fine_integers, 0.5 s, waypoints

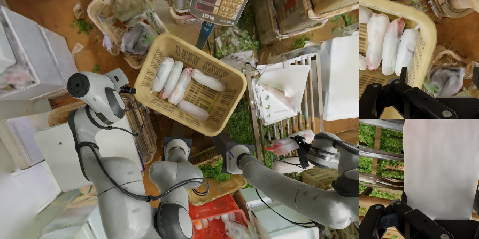R 113 -591 54, -1 8 -100, 87 49 3, 82. L 382 519 287, 0 -1 -100, 11 99 -1, 87. Camera 391 242 1051, -18 -2 -98, 9 -100 0
11348,-59074,5439,-15645,-26679,-990,8204,38202,51891,28695,-1737,-31340,88,8733

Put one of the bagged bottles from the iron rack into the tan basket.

11256,-59311,5550,-15655,-26678,-986,4254,38201,51890,28694,-1710,-31339,87,8760
